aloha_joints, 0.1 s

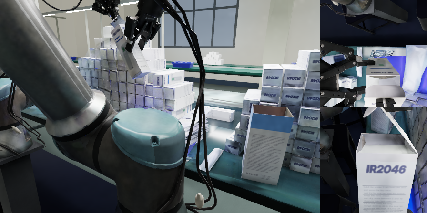R joints 89 -120 115 -84 -60 89, 280 -44 340, 0 50 -87, 100 -1 0, 48. L joints 37 -119 108 -106 -104 -57, 288 37 435, 8 -50 -86, 0 87 -50, 5. Camera -245 -486 347, 80 53 -29, 55 -84 0
[0.648, -2.075, 1.877, -1.851, -1.813, -0.999, 0.06, 1.550, -2.095, 2.008, -1.467, -1.045, 1.549, 0.55]

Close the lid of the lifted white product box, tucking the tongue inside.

[0.617, -2.091, 1.904, -1.869, -1.799, -1.027, 0.07, 1.550, -2.095, 2.008, -1.467, -1.045, 1.549, 0.54]
